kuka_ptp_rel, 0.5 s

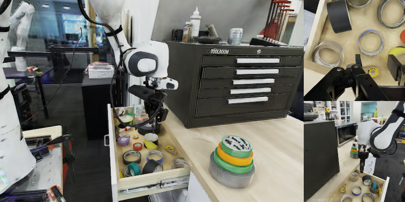R joints 7 19 -3 -135 1 155 -6, 509 42 76, 0 0 -100, -17 99 0, 40. Camera 186 -539 439, 43 83 -36, 89 -45 4

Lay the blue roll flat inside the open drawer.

PTP_REL {A1 0.05, A2 0.03, A3 0.01, A4 -0.05, A5 0.00, A6 0.07, A7 0.05}
GRIP(40.3)
